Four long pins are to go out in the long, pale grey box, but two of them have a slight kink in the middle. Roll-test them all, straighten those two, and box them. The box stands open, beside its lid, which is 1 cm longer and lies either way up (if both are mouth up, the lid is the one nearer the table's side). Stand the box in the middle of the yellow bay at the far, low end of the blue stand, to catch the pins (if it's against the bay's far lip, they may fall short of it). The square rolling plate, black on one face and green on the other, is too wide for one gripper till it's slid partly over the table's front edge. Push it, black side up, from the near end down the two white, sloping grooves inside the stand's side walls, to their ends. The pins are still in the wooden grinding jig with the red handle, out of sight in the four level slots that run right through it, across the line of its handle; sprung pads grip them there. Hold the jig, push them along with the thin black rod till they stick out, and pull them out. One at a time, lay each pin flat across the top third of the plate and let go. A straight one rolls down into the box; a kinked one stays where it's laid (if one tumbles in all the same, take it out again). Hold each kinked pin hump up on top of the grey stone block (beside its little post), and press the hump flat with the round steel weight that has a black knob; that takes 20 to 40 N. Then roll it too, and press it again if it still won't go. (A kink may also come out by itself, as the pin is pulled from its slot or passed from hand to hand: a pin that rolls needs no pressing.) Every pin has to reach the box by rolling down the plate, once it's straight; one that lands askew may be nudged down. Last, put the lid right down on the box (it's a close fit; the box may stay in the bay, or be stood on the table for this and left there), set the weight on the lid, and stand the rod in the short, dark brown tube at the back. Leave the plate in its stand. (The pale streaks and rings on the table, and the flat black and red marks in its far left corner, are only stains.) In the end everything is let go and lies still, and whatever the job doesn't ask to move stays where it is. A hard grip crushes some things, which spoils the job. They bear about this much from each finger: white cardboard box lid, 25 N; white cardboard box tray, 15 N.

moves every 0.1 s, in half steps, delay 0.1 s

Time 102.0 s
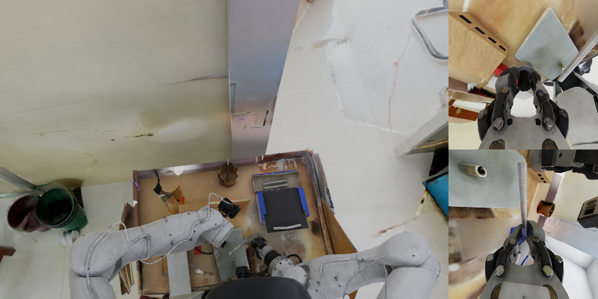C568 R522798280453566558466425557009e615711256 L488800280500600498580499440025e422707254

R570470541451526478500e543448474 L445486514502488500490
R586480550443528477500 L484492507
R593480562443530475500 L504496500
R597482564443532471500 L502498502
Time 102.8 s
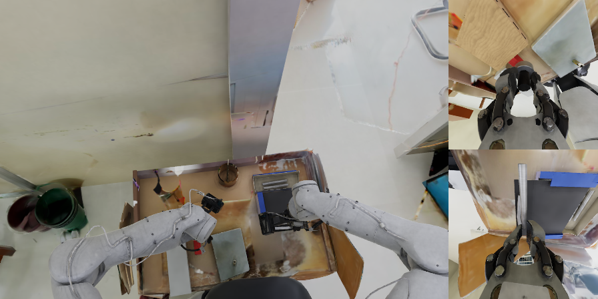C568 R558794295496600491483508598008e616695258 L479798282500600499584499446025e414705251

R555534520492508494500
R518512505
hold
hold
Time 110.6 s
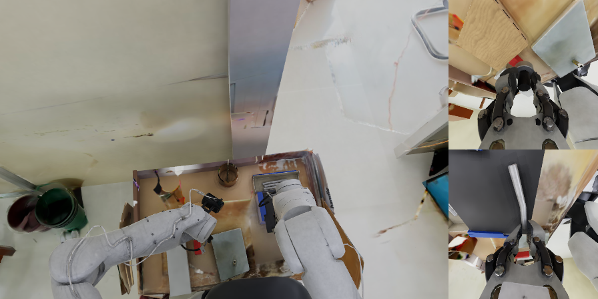C568 R548798289500599486517486402009e542667262 L479797282500600499584499446025e414705251

R498480498502530498500e548468506
R490496494502552502500
R490498492504574500500
R496498490504582498500e548480506
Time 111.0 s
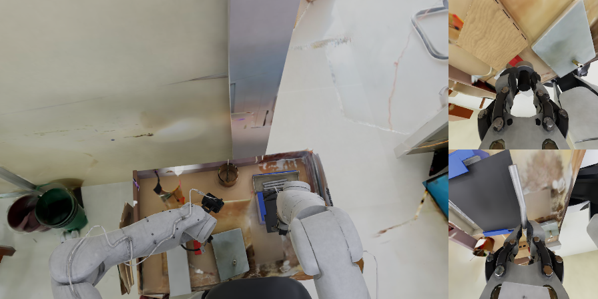C568 R548793288496599489482488402009e548659261 L479797282500600499584499446025e414705251

R496498490504580498500e564480511
R489496485502582502500
R489498487500582500500
R493498488500582498500
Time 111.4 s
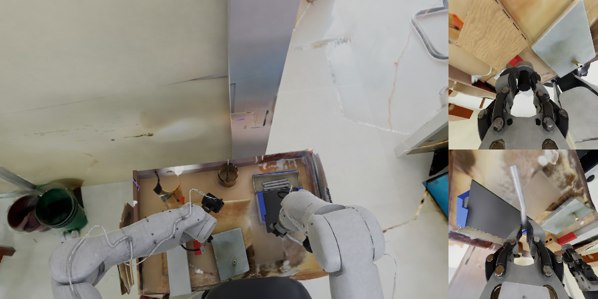C568 R547794287493600495428492431009e556656262 L479797282500600499584499446025e414705251

R491498488500580498500e544492504
R483498487500578506500e560496509
R471498487501576516500
R457498486507572530500
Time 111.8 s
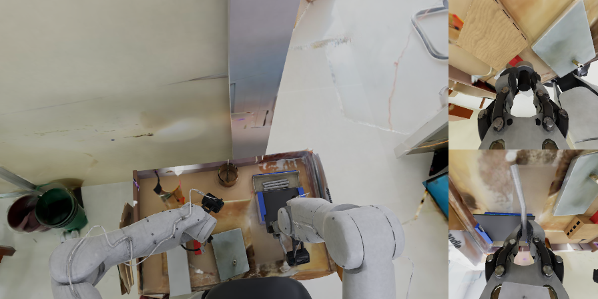C568 R545793285491600501402491484009e565656263 L479797282500600499584499446025e414705251

R447500484510568542500
R441502479510564550500
R437502477512562553500
R439504475514562555500e583590524
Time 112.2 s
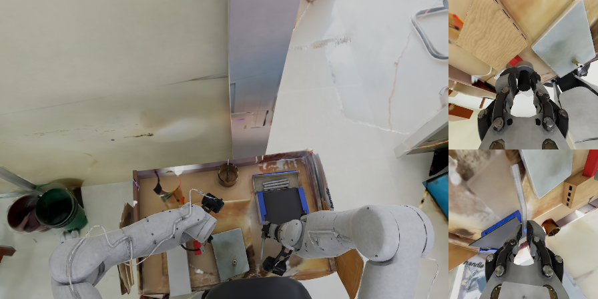C568 R533793284465591522413459529009e579661266 L479797282500600499584499446025e414705251

R439508473512560555500e565616527
R449528478512548553500
R457542482516536549500
R480578495520522541500
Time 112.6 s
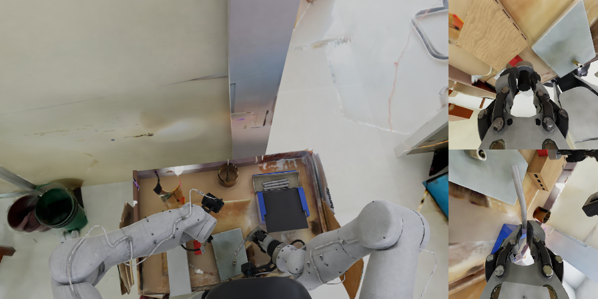C568 R521794283446567551453426548009e590684270 L479797282500600499584499446025e414705251

R490604502524508535500e513684481
R504600502515504517500e531644467
R512582503504506506500
R500536506
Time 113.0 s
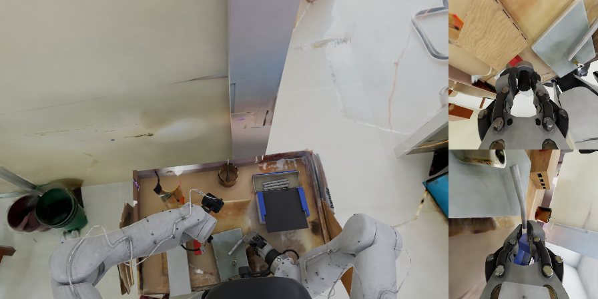C568 R520811284438548562472412540009e591712269 L479797282500600499584499446025e414705251

R500510502e512512493
R496498500e512502495
hold
hold
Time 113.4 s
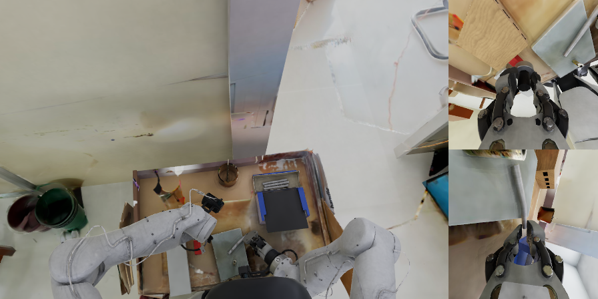C568 R519814284438547563473412539009e592717267 L479797282500600499584499446025e415705251

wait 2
R498502500 L548504500500516500490
R494504498 L596508500498532498490
R494504498e527514485 L620514493498536498490
R496502498e539516480 L613518491500530500490
